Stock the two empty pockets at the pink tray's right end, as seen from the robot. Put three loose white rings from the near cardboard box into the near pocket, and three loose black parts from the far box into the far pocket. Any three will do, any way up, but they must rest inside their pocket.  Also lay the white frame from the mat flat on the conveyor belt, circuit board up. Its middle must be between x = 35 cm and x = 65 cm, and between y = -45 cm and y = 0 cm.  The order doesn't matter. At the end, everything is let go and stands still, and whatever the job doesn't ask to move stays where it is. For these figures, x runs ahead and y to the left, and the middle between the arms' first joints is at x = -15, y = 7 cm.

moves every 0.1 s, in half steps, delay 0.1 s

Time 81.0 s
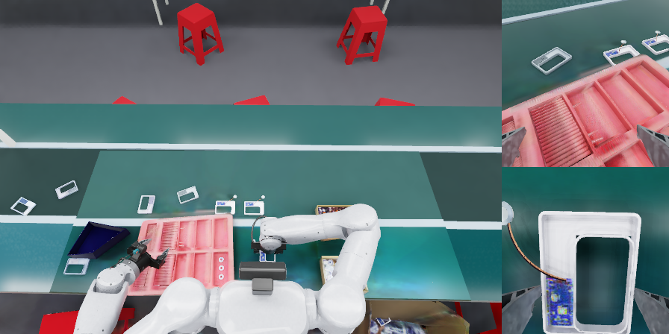C558 R513820343500600500600500497067e585724336 L406786342533560573591501459083e399702233

R503492514
hold
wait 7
R510500522500498500490
R519500542500496500490
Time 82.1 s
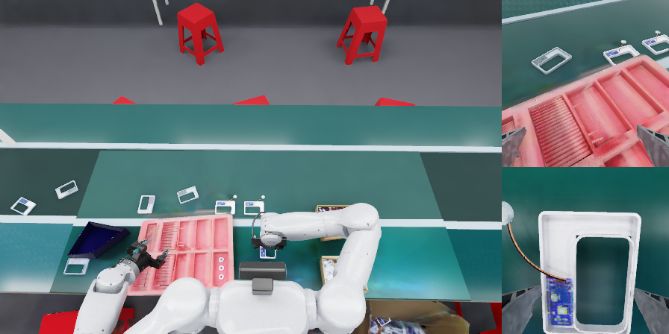C558 R514818346500600500600500497067e586722336 L406786342533560573591501459083e399702233

R534500575500488500490
R542500593501480502490
R556500616502476499490e511490496
R562500621502474499490
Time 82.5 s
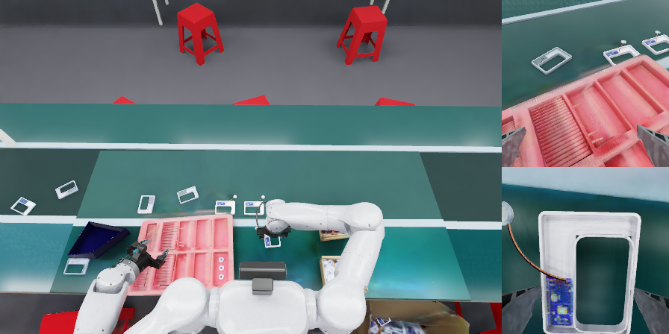C558 R520818361500600499599501511067e587720336 L406786342533560573591501459083e399702233

R559500626502474499490
R561500623502474499490
R554502623502472499490
R556506621500472500490
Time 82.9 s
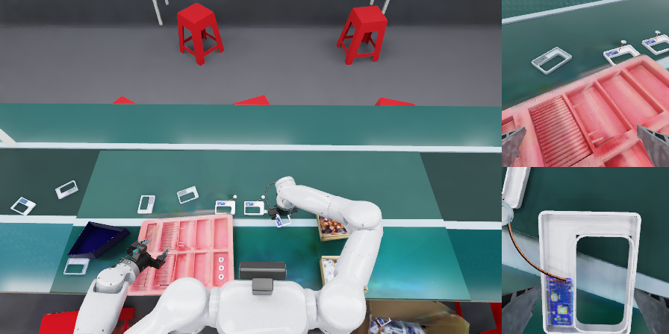C558 R532818385500600500595500532067e585719337 L406786342533560573591501459083e399702233

R549514606500478500490e414470540
R554514609501478496490e393478538
R545524590503484495490e398510528
R534538569503490495490e404542516
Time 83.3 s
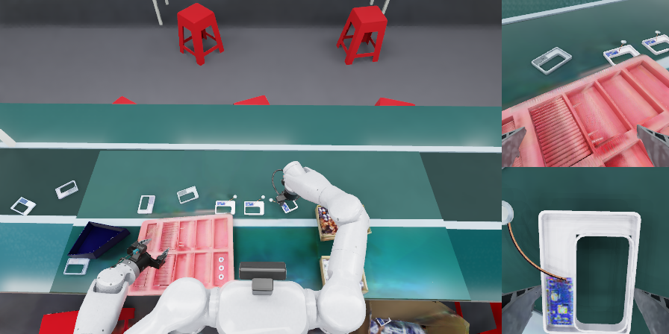C558 R541821403497600499589503545067e573718342 L406786342533560573591501459083e399702233

R514540535503496495490
R498540507
R495522497500498500514
R500508500499498498514
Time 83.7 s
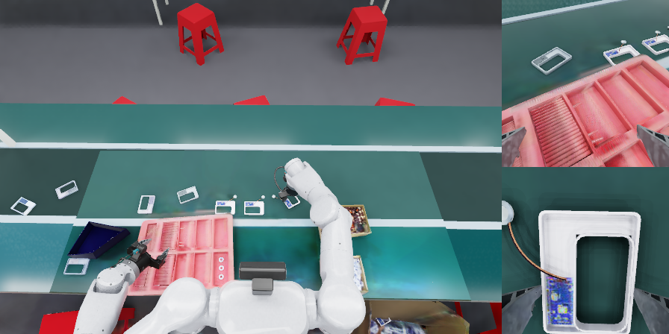C558 R544828410500600500588500548069e561724344 L406786342533560573591501459083e399702233

R500500500500500500510e488496502
hold
R504500501
hold
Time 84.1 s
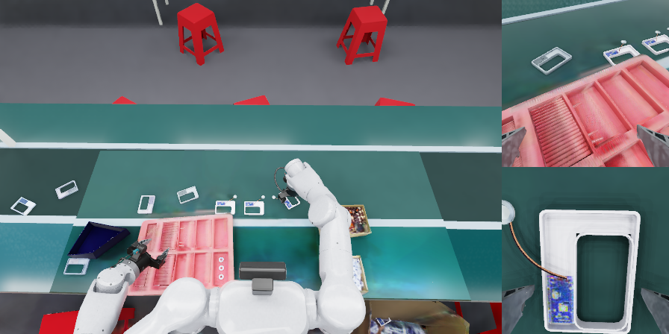C558 R544828410499600500588500547079e560724344 L406786342533560573591501459083e399702233

hold
hold
hold
hold
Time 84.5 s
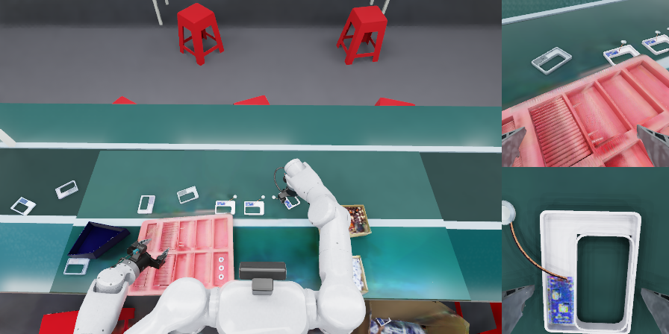C558 R544828410500600500588500548079e560724344 L406786342533560573591501459083e399702233

hold
hold
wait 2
R500480500
R500458500
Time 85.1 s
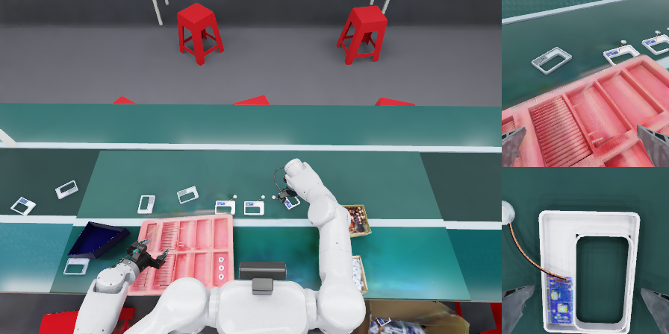C558 R544828410500600500588500548079e561723344 L406786342533560573591501459083e399702233

R512426498503494501500
R523408494505490503500
R556406479513474508482e585376476
R585414465520458514482e609374453
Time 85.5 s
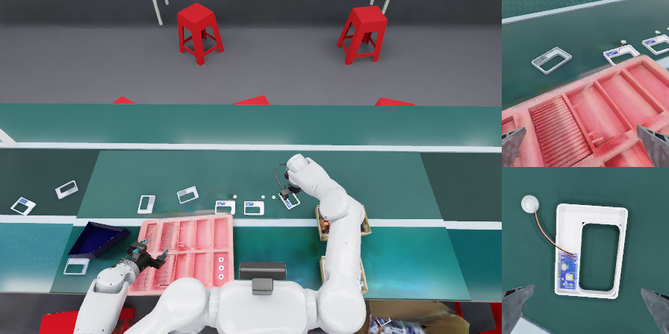C558 R545815408497600503584500555076e570710343 L406786342533560573591501459083e399702233

R618444443515454512471
R621466440513456513480
R618490437498460501473
R613496441490462489483
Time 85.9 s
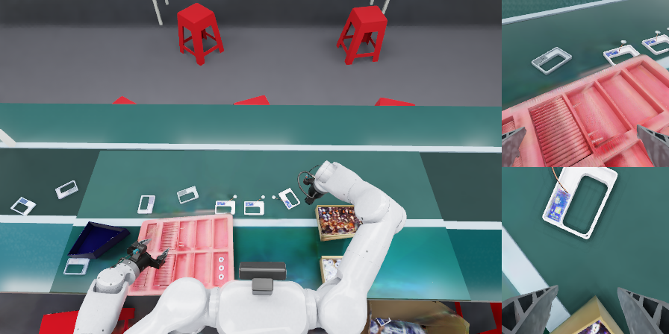C558 R566805398487599510560500580040e588693333 L406786342533560573591501459083e399702233

R590500455490466484488
R580504460492474482500
R554512471494484487500
R537516479495492491500
